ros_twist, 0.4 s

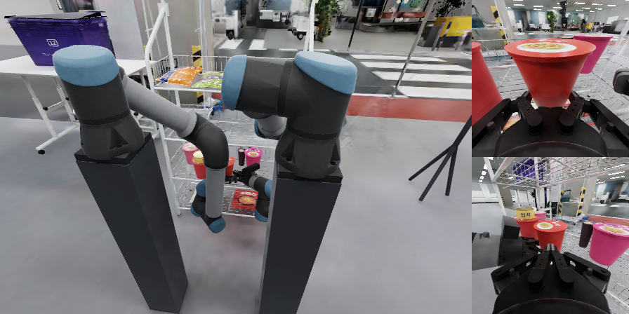R 480 -9 -436, 68 68 -26, 71 -71 -1, 1. L 542 64 -509, 90 -18 -41, -20 -98 0, 77. Camera -466 -144 323, 82 12 -57, 14 -99 0

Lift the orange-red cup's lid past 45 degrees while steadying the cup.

right_twist: {linear: {x: 0.035, y: 0.032, z: 0.012}, angular: {x: 0.00, y: 0.00, z: 0.00}}
right_gripper: {position: 0.000}
left_twist: {linear: {x: -0.002, y: 0.002, z: -0.002}, angular: {x: 0.00, y: 0.00, z: 0.00}}
left_gripper: {position: 0.037}
